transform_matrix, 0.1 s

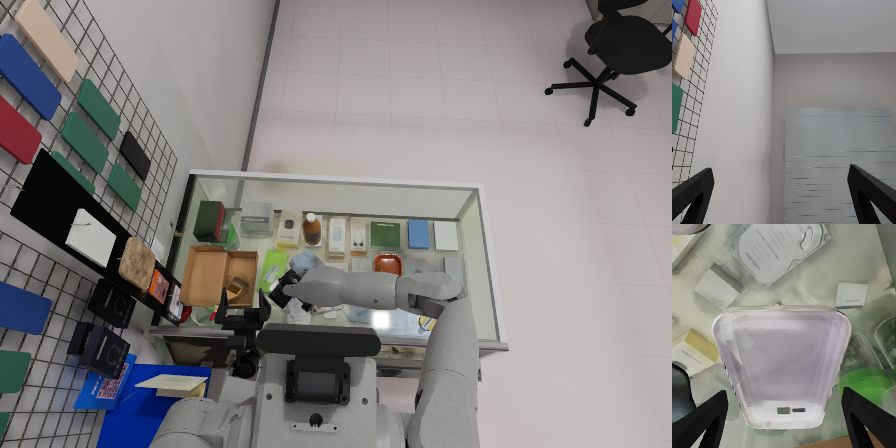R 437 157 18, 17 23 -96, -82 57 -1, 76. L 319 216 383, 73 4 69, 5 -100 0, 89. Camera 57 -16 1336, 44 0 -90, 5 -100 2
right matrix: -0.543 -0.823 0.167 0.437 -0.790 0.568 0.230 0.157 -0.284 -0.006 -0.959 0.018; gripper: 0.076
left matrix: -0.685 0.047 0.727 0.319 -0.029 -0.999 0.037 0.216 0.728 0.004 0.686 0.383; gripper: 0.089

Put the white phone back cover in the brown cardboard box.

right matrix: -0.540 -0.825 0.165 0.436 -0.793 0.565 0.228 0.157 -0.282 -0.008 -0.959 0.016
left matrix: -0.685 0.049 0.727 0.319 -0.031 -0.999 0.037 0.216 0.728 0.003 0.686 0.383
